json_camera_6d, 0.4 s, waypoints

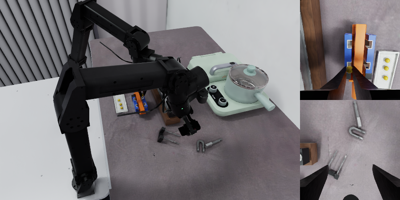R 115 83 686, 26 63 73, 27 68 -68, 73. L -33 -28 877, 3 75 66, -96 21 -20, 10. Camera 687, -1 -70 -71
{"right": {"position": [0.115, 0.083, 0.686], "rotation": [0.929, -0.370, -0.006, 0.267, 0.681, -0.682], "gripper": 0.073}, "left": {"position": [-0.033, -0.028, 0.877], "rotation": [0.288, 0.630, -0.721, -0.957, 0.215, -0.195], "gripper": 0.010}}

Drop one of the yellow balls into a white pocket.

{"right": {"position": [0.115, 0.083, 0.686], "rotation": [0.929, -0.369, -0.005, 0.267, 0.680, -0.683], "gripper": 0.072}, "left": {"position": [-0.035, -0.024, 0.879], "rotation": [0.288, 0.634, -0.718, -0.957, 0.210, -0.199], "gripper": 0.004}}
